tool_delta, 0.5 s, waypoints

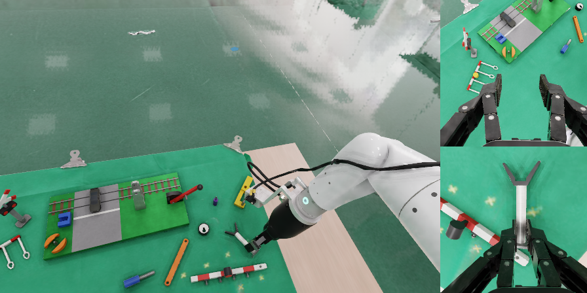R 149 708 237, -30 95 -3, 72 25 64, 12. L -426 409 75, 35 77 54, 88 -6 -48, 47. Camera 742, 7 77 63, 100 -9 0

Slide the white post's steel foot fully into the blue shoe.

R556428454509506432488 L556581577474522453485
